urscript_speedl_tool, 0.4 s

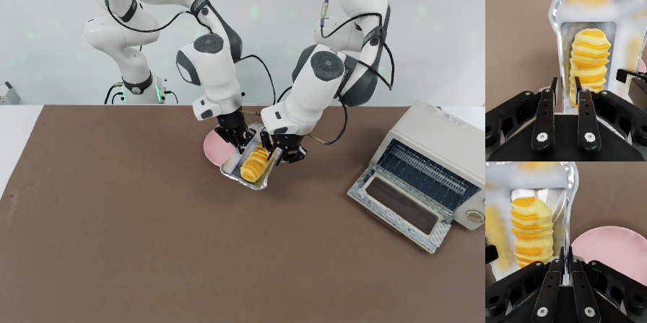R 20 736 585, 24 96 -13, -85 27 44, 6. L 118 706 529, -18 98 6, -86 -19 47, 26. Camera 872, 3 81 59, 100 -4 0

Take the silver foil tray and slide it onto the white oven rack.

speedl(in_tool([0.000, 0.000, 0.000, 0.00, 0.00, 0.00]), a=5) # right
rq_move(237) # right
speedl(in_tool([-0.001, -0.001, 0.028, -0.01, 0.00, 0.00]), a=5) # left
rq_move(180) # left
